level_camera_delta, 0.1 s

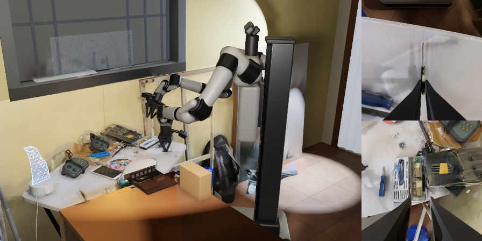R -170 721 2047, -36 82 -45, -79 0 62, 29. L -76 836 1856, -1 100 -1, -13 -2 -99, 6. Camera 856, 0 34 94, 100 0 0

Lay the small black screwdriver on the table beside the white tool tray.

R500500500500500500501 L500505506502502500494
